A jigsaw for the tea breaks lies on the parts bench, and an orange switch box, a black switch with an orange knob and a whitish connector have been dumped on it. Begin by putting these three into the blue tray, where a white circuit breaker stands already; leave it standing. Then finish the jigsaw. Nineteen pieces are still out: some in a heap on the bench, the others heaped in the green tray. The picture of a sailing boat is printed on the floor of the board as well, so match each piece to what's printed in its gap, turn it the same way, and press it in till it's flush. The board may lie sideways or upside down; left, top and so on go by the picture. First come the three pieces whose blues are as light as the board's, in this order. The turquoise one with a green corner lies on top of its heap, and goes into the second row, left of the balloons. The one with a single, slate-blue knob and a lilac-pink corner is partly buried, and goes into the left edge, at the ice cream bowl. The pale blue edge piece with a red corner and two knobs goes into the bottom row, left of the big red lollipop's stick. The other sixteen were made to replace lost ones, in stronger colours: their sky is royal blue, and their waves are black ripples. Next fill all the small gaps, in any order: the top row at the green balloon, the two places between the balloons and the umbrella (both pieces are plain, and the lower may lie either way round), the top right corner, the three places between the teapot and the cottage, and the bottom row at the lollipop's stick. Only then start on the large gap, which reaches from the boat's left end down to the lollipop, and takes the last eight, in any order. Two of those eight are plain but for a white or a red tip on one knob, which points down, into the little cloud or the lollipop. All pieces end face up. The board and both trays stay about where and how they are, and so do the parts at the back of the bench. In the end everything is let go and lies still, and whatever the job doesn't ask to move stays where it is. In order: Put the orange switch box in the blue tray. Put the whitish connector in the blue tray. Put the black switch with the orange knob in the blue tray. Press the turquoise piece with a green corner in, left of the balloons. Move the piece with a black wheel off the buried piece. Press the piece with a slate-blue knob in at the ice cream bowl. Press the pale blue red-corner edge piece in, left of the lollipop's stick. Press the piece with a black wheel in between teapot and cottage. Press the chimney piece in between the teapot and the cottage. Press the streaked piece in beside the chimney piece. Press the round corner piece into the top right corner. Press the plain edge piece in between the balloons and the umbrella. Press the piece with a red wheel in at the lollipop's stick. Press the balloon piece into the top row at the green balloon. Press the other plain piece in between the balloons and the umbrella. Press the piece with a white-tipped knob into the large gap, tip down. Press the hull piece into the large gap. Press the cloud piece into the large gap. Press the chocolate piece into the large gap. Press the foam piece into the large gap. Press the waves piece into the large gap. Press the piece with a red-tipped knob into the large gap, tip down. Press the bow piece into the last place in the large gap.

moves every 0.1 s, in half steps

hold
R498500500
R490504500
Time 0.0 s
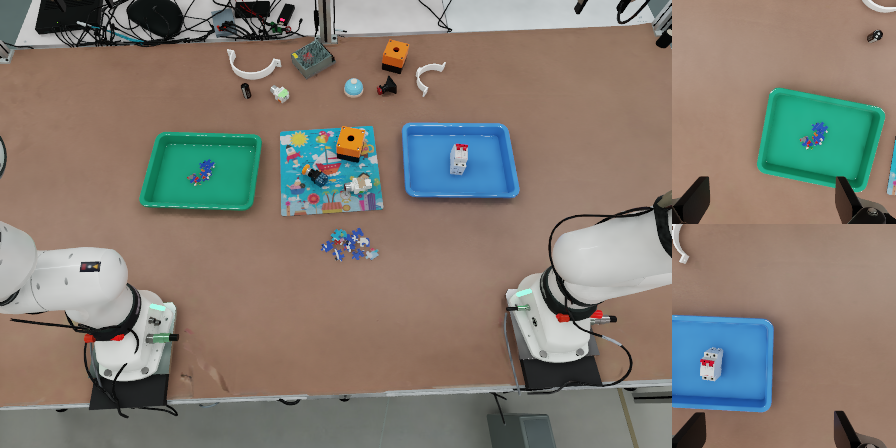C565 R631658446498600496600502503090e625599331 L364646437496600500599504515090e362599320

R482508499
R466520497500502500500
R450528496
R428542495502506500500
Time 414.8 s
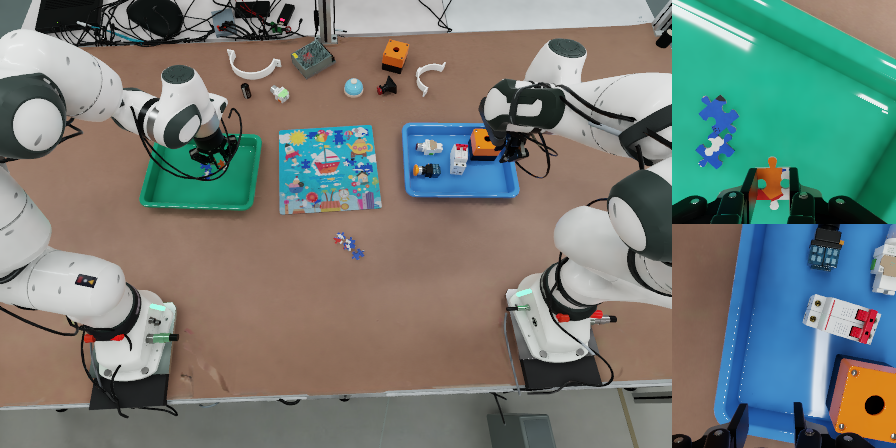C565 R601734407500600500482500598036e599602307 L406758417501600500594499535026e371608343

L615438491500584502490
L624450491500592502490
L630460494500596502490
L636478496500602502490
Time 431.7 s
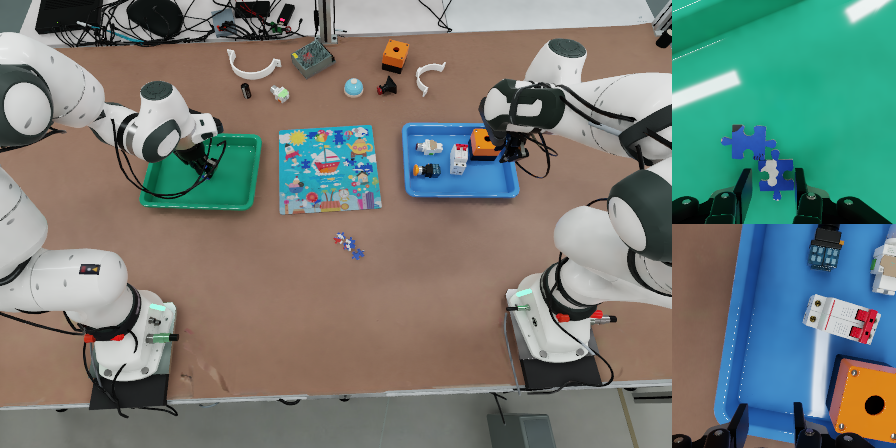C565 R601734407500600500482500598036e599602307 L389766414501600500592499460035e364609347

L500496500
hold
L502504498
L502504498
L502504500
L502504500
L502504500
L502504500
L502504500
L502504500
L502504502
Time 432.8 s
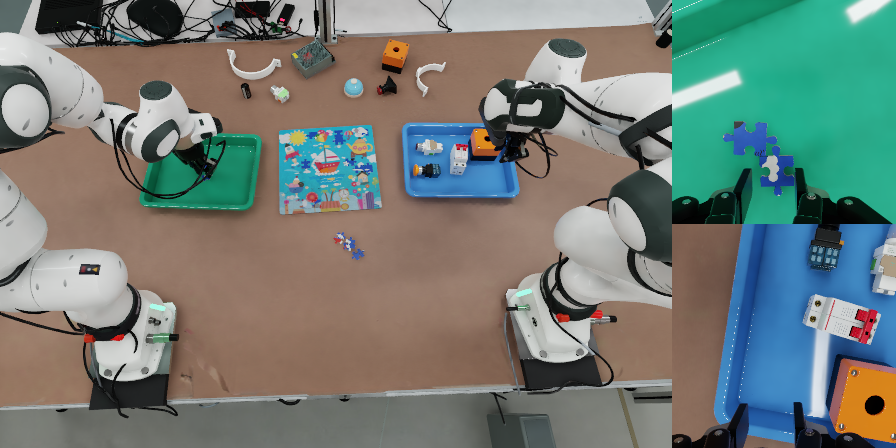C565 R601734407500600500482500598036e599602307 L389766414500600500592500461035e364609346

L502504502
L502502502
L504504504498498500500
L504506504500496500500
L506508504500494500500
L508508506500494500500
L504510508
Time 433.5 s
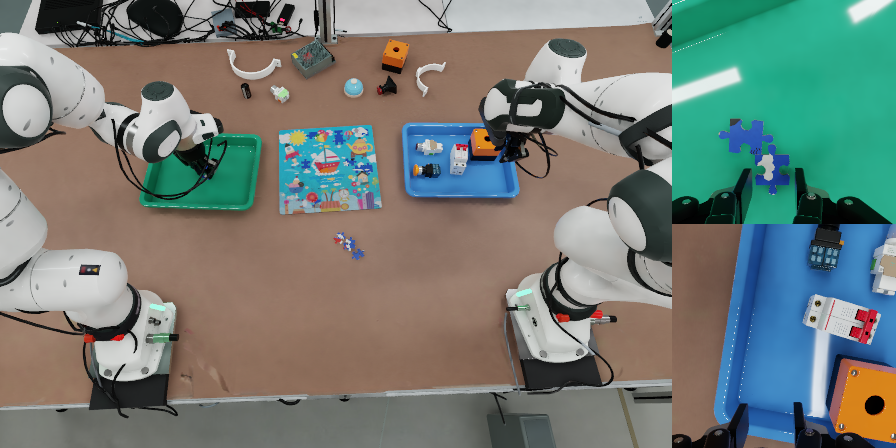C565 R601734407500600500482500598036e599602307 L390766413500600500593500463035e364609346

L502512510
L499512512
L499512512
L499512512
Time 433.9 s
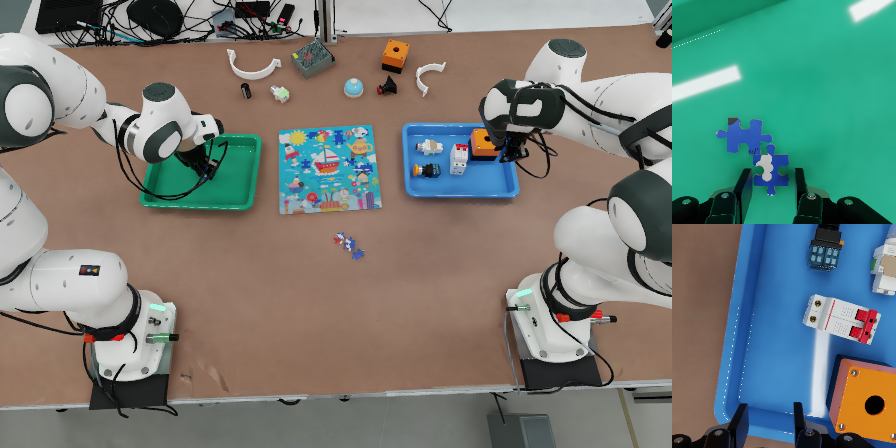C565 R601734407500600500482500598036e599602307 L390767413500600499593500464035e364609347

L499512512
L499510512
L501510512
L501508512
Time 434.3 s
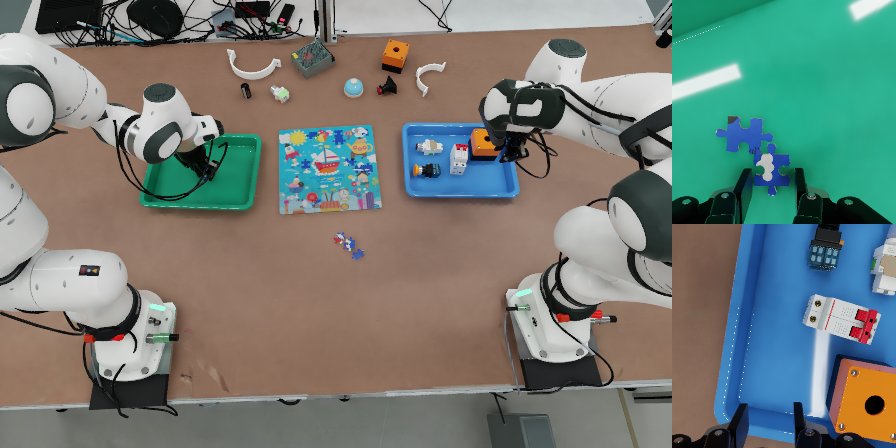C565 R601734407500600500482500598036e599602307 L390768412499600499593500464035e364610348

L501508512
L501508514
L501506514
L503506514
L503506514
L503506512
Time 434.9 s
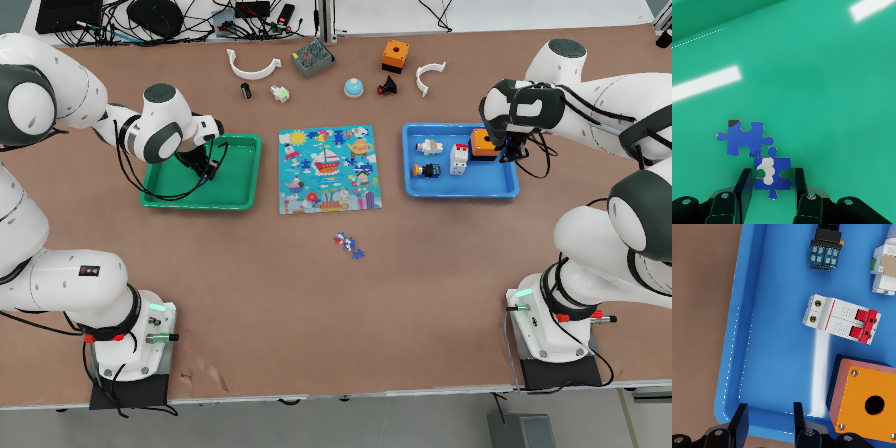C565 R601734407500600500482500598036e599602307 L390768413500600499593500464035e364610348

L502506508
L500504504
hold
hold
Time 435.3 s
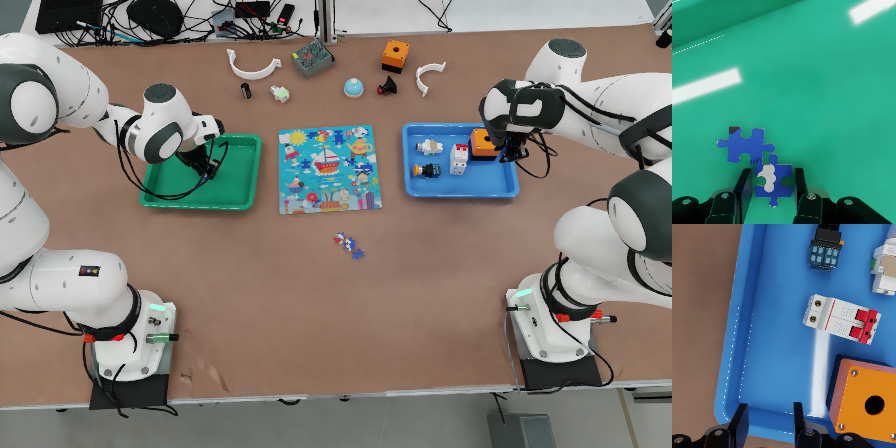C565 R601734407500600500482500598036e599602307 L390769414500600500593500464035e364610349

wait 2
L500500498
L500498500
L500498500500500500483
L500498500500500500483
L500496498500500500483
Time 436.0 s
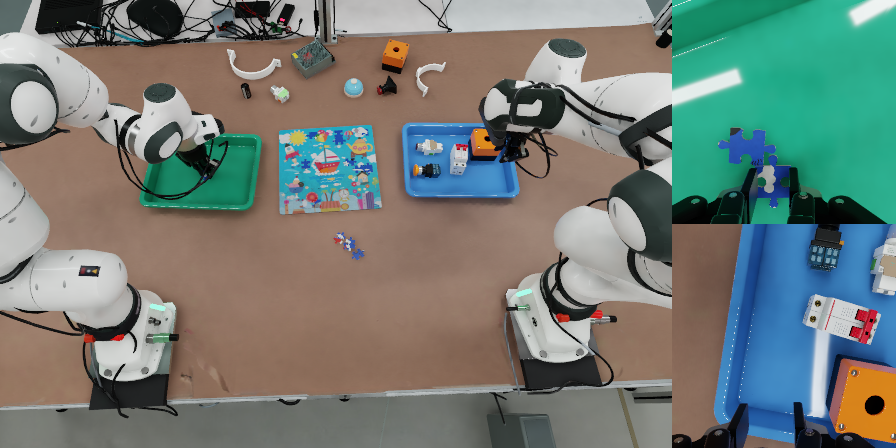C565 R601734407500600500482500598036e599602307 L390769414500600500593500464026e364610349

L500496496498502500491
L502490496500502500491
L502486496500502500491
L510476496500506500490
L518466497500508500490
L532452497498516500490
L542438498498520500490
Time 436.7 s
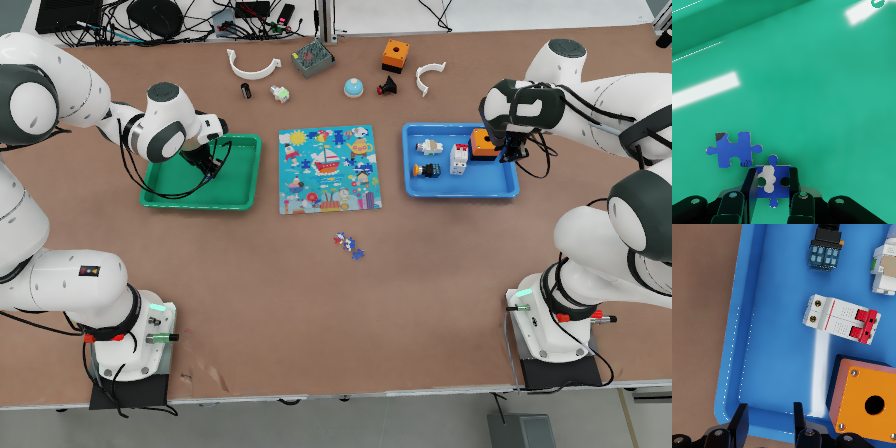C565 R601734407500600500482500598036e599602307 L393768414501600500592500461026e365610349

L556426498498528502490
L566418497498534502490
L584416494498540500490
L598420492498546500490
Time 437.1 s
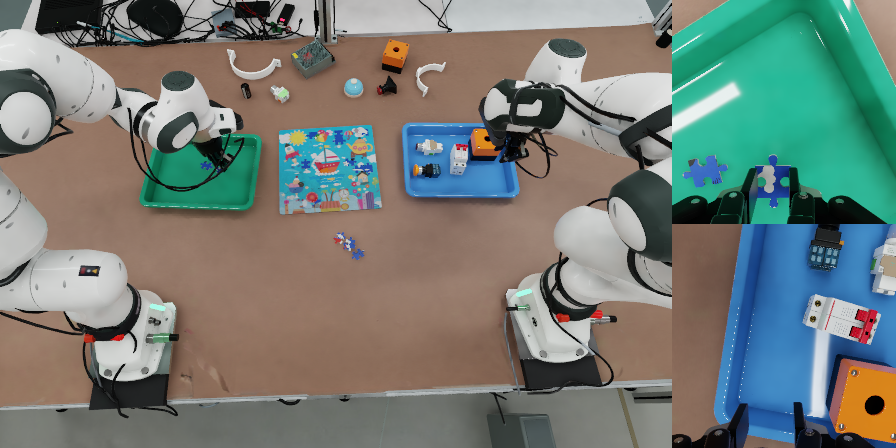C565 R601734407500600500482500598036e599602307 L405759416500600501583501444026e367608345

L613430491498552500490
L624438491496556500490
L632456492496558500490
L638470496496560500490
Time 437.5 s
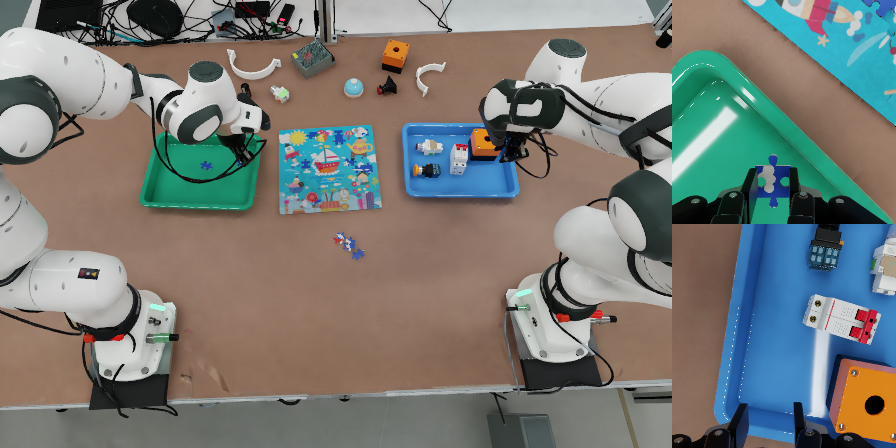C565 R601734407500600500482500598036e599602307 L424751415500600502565502424026e371608343

L638494498494562500490
L638514502494562500490
L632534508494560502490
L626544509494556502490
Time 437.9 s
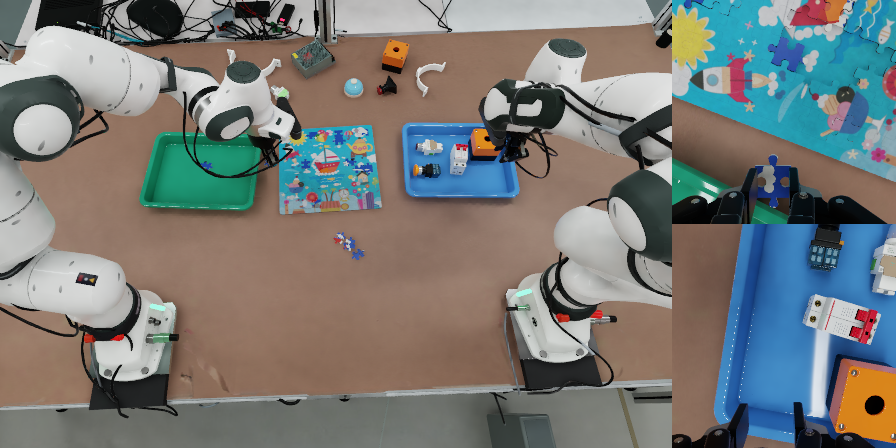C565 R601734407500600500482500598036e599602307 L444752415500600502539502408026e377612349

L614550511494552502490
L604548511494548502490
L586544512496540502490
L572538511496534502490
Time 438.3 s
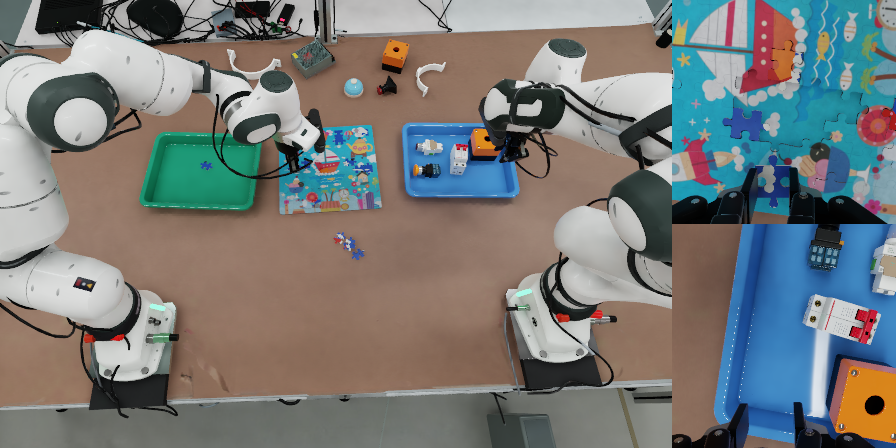C565 R601734407500600500482500598036e599602307 L459761415501600501518501402026e383621358

L552528510498528502490
L538520510498522502490
L522512509498516502490
L512504509498512502490
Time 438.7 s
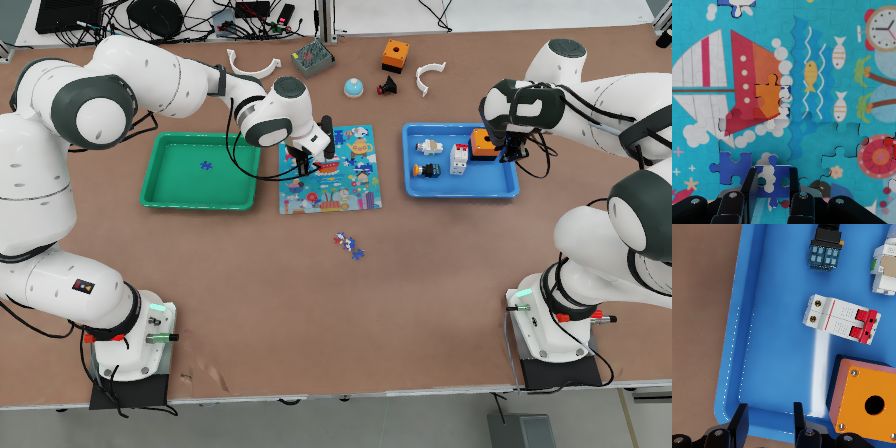C565 R601734407500600500482500598036e599602307 L465766415501600500510500400026e386627362

L506496508498508502490
L502492506500506502490
L502488504500506502490
L500488502500506502490
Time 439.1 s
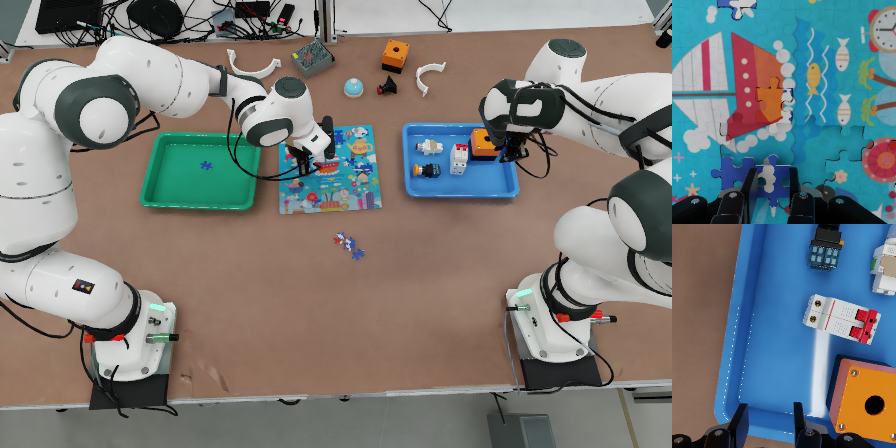C565 R601734407500600500482500598036e599602307 L465766416501600500509500400026e387628363

L502488502500506502490
L500488502
L500490500
L500492498
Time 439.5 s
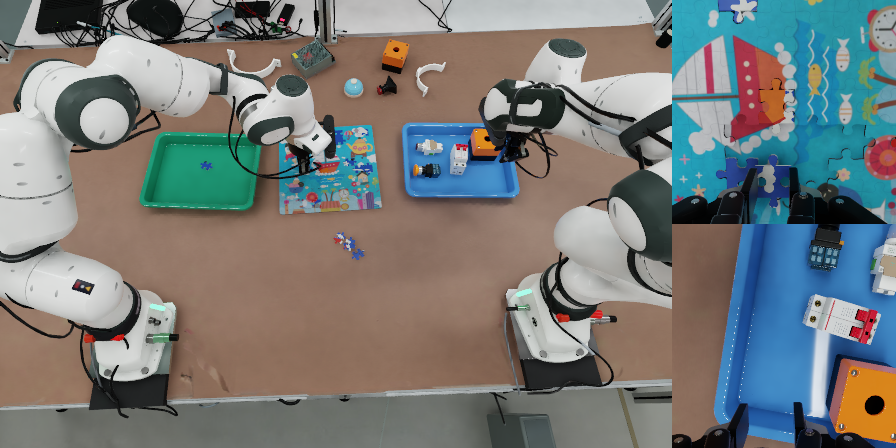C565 R601734407500600500482500598036e599602307 L466766417500600500507500400026e387628363

L500494496
L498496496
L498496496
L498496498
L498496498
L498496498
L496496498
L496498498
L496498498
L496498498
L498500496
L498500496
L498500496
L498500496
L498504496
L498506496
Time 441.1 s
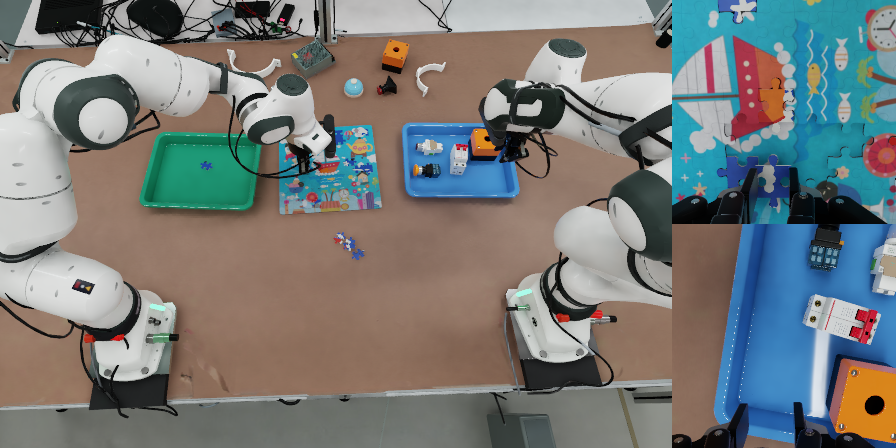C565 R601734407500600500482500598036e599602307 L465765417500600500506500400026e387627362

L500510496
L502512498
L502512498
L504514500
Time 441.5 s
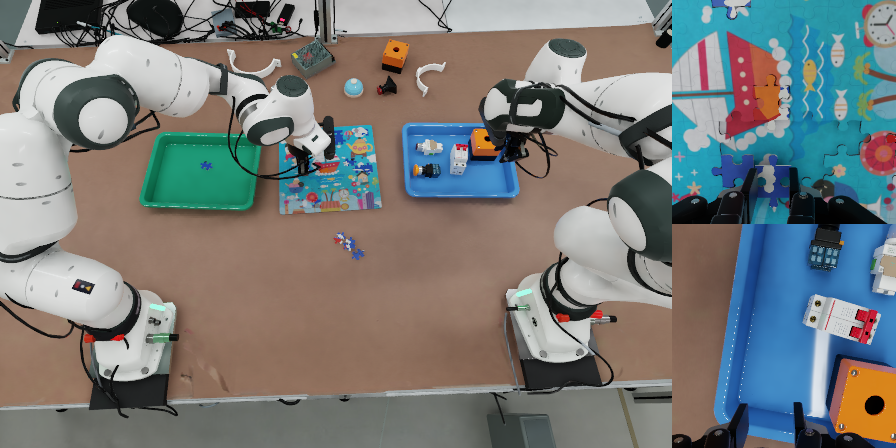C565 R601734407500600500482500598036e599602307 L465766416500600500506500400026e387627362

L504514502
L506514504
L506512504
L506512506
L506512506
L506512506
L508512506
L508512504
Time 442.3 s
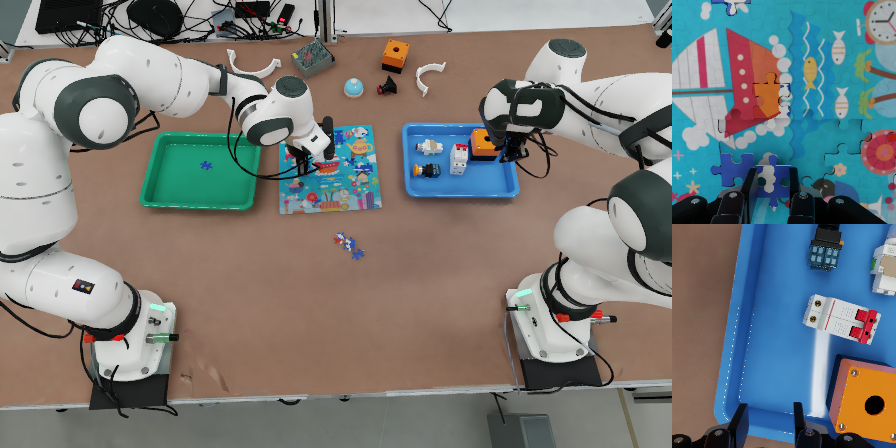C565 R601734407500600500482500598036e599602307 L465766416500600500506500400026e387628363

L508512502
L508508502
L506504502
L504500504
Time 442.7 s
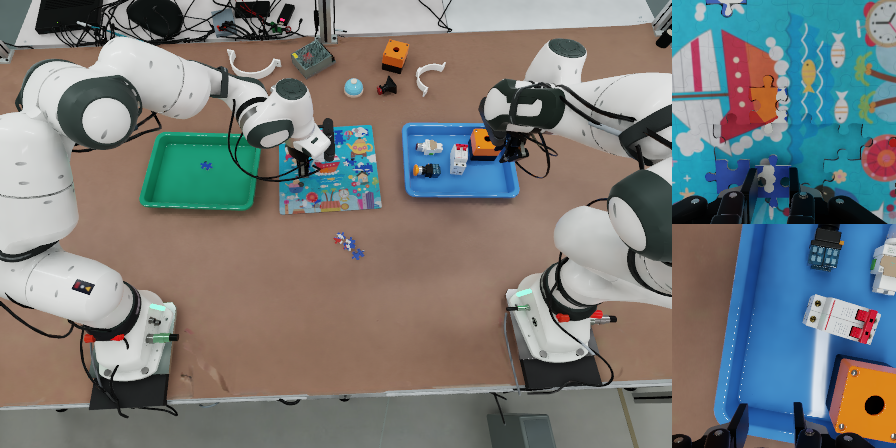C565 R601734407500600500482500598036e599602307 L465768415501600499506499400026e387628363

L504498506
L502498506
L502498506
L500498504
hold
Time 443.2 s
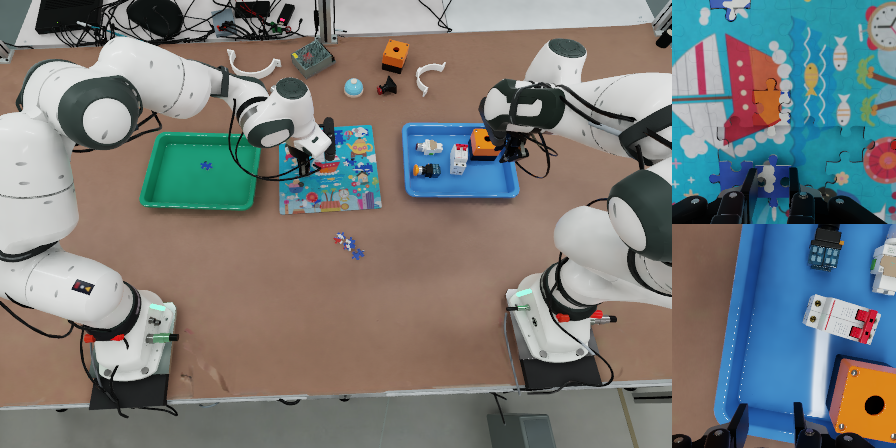C565 R601734407500600500482500598036e599602307 L466767416501600500506500400026e387628363

hold
hold
hold
L498502500500500502514
L498502500500500502507
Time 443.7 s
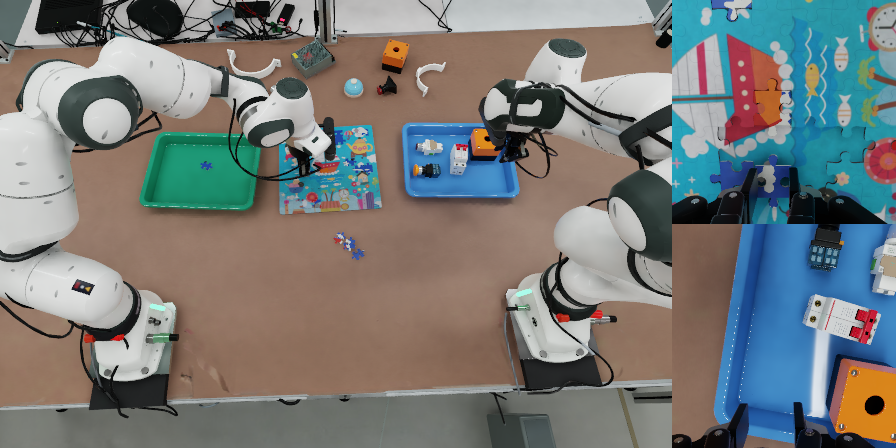C565 R601734407500600500482500598036e599602307 L466768416501600500507500400031e387628363

L498502500500500502507
hold
hold
hold
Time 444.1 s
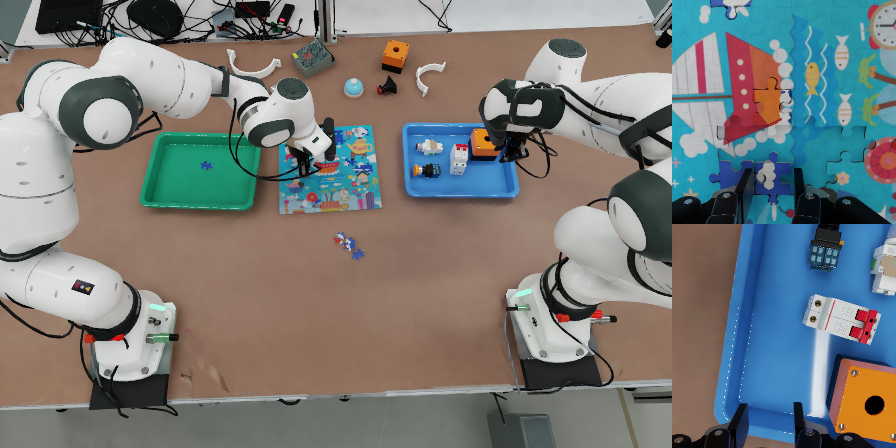C565 R601734407500600500482500598036e599602307 L465768416500600500507500400033e387629363

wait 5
L500494500
L500490500
L500488500
L500484498
L500484498
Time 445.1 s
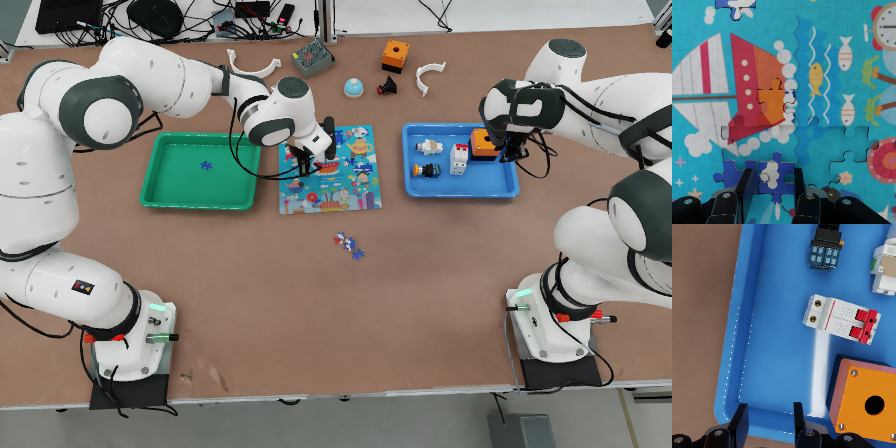C565 R601734407500600500482500598036e599602307 L466767417500600500507500400033e387629363

L500484496
L500488494498500500473
L498492492498500500473
L498494492498500500474
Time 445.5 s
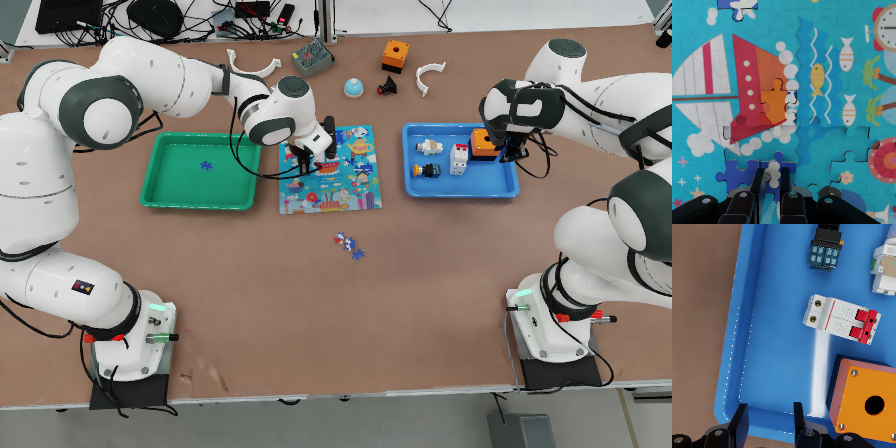C565 R601734407500600500482500598036e599602307 L466767417500600500507500400010e388629363

L498496494498500500491
L498500494
L500502494
L500504494
L500508494
L500508494
L500510496
L500508496
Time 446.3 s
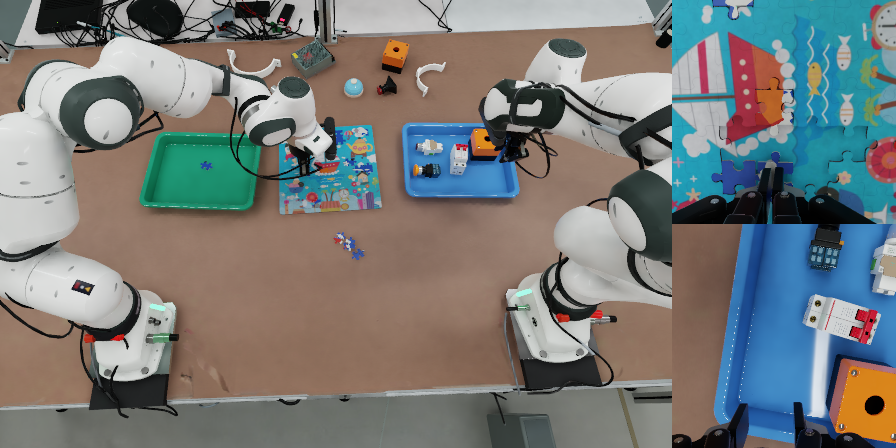C565 R601734407500600500482500598036e599602307 L465768416499600500507500400006e388629363

L500506498
L500506498
L500504500
L500504500
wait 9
L500496498
L500490500
L498484500
L496476500
L488464501500504498494
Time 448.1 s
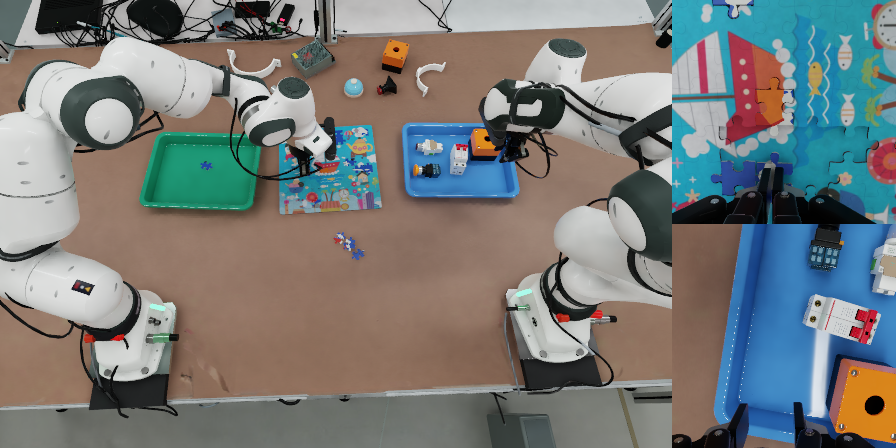C565 R601734407500600500482500598036e599602307 L465768417499600500507500400006e387629363

L478452501500504498514
L456436502500510500500
L438424499500514500500
L408416492498518500491
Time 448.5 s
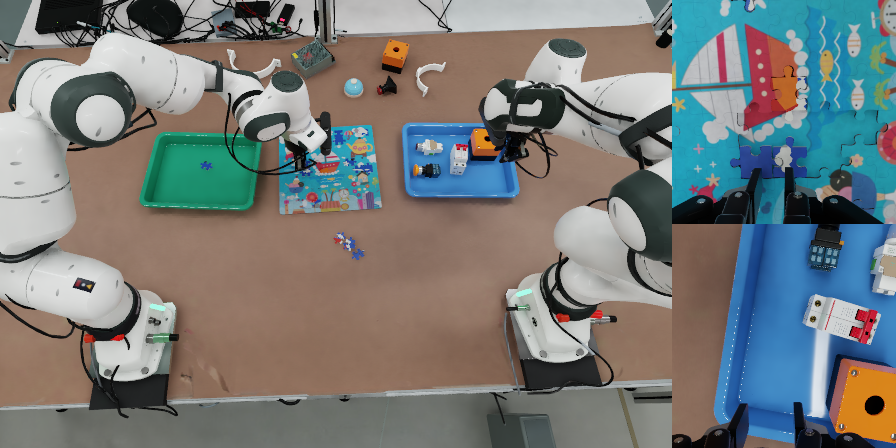C565 R601734407500600500482500598036e599602307 L462764420501600501503501400020e384626363

L388412487498520502486
L365416484498524502515
L351424481498526502528
L339438481498530502527
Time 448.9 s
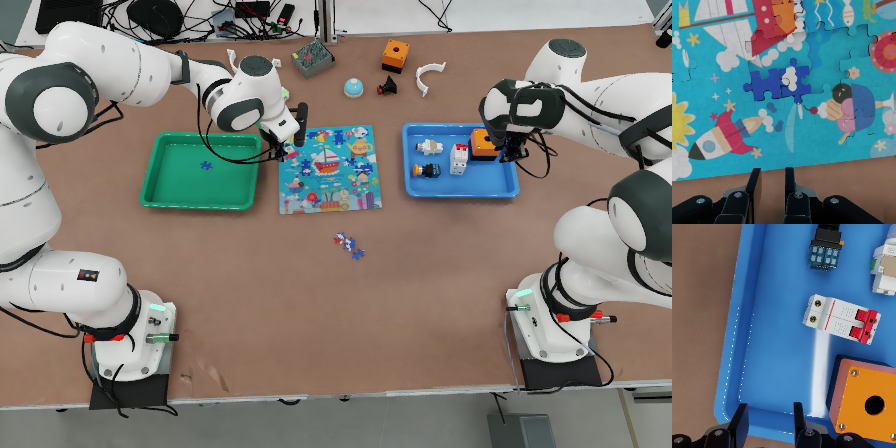C565 R601734407500600500482500598036e599602307 L445756422501600500492500400027e374618358

L333452481500532502514
L331470481500532502500
L333484481500532502500
L341498481500532502500
